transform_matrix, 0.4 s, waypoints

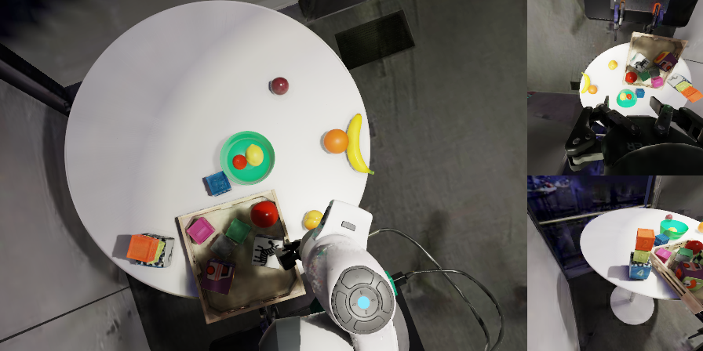R 427 -68 382, 20 -2 -98, -8 100 -3, 88. Camera 471 9 1160, 12 -4 -99, -34 -94 0
matrix: -0.977 -0.078 0.201 0.427 -0.083 0.996 -0.017 -0.068 -0.199 -0.033 -0.979 0.382; gripper: 0.088

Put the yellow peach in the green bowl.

matrix: -0.986 -0.076 0.152 0.449 -0.073 0.997 0.027 -0.080 -0.153 0.015 -0.988 0.309
